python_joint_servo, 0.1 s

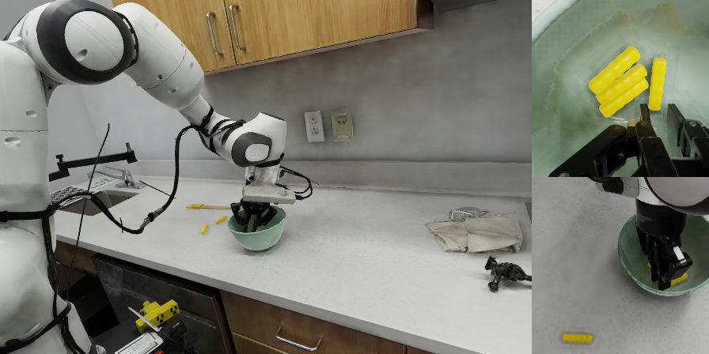R joints -11 18 24 -123 11 127 -62, 481 169 37, -28 23 -93, -88 34 35, 22. Camera 118 -556 467, 50 80 -32, 80 -57 -17
arm.servo_j([-0.191, 0.321, 0.424, -2.145, 0.200, 2.209, -1.082])
arm.gripper.move(0.022)

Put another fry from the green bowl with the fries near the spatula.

arm.servo_j([-0.193, 0.317, 0.422, -2.153, 0.202, 2.213, -1.089])
